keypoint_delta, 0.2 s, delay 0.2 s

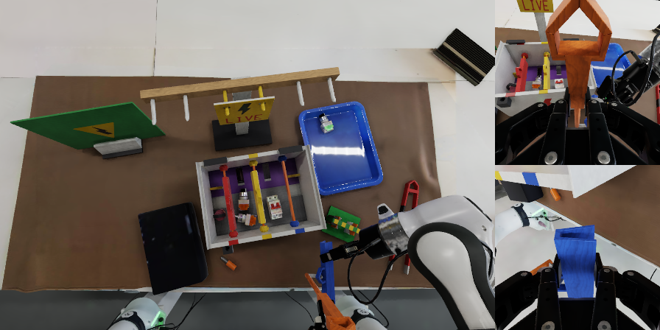R 242 665 -165, -64 64 -42, 72 69 -5, 37. L 168 485 -217, 3 58 82, 100 -7 2, 20. Camera 866, 2 99 15, 100 -2 0

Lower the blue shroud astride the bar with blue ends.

R506531495501490501442444505 L500500500480502499520499500
